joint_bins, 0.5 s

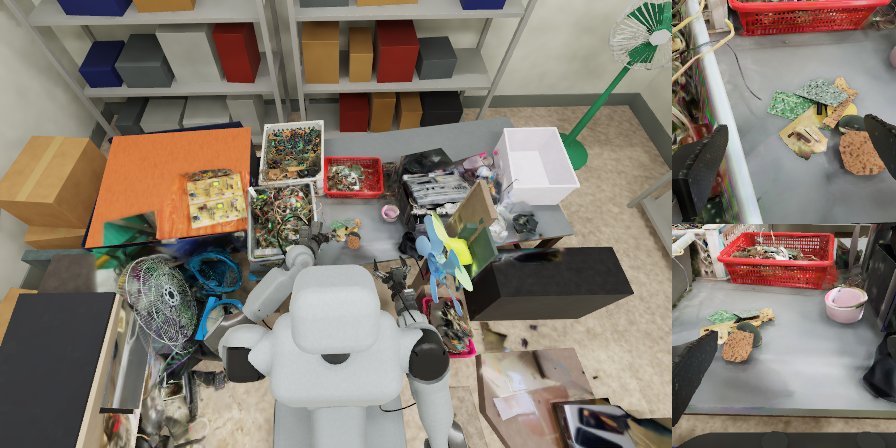R joints -103 77 34 127 12 -11 -4, 412 -206 178, 94 14 -30, 14 -99 -1, 100. L joints 43 -65 9 -111 -69 41 -47, 553 35 163, 72 -27 -64, -21 -96 18, 81. Camera -154 -2 1408, 51 0 -86, -2 -100 -1

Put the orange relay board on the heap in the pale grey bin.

128 128 128 128 128 128 128 255 101 77 140 185 55 118 76 181
